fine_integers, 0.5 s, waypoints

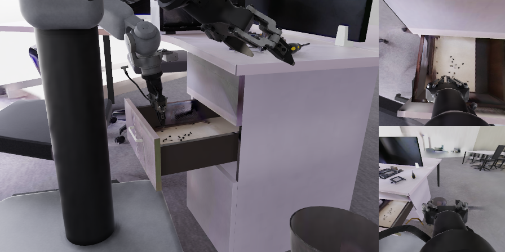R 300 -329 59, 80 20 -57, 26 -97 2, 88. L 242 261 -271, 18 3 -98, 20 -98 0, 8. Camera 48 -789 150, 25 90 -37, 97 -26 1
29971,-32871,5903,-26690,-3657,-14101,8780,24192,26075,-27115,-30967,-3089,-2836,756

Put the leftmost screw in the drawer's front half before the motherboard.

29971,-32871,5903,-26690,-3657,-14101,8780,25710,29539,-7723,-31413,1274,-6638,380
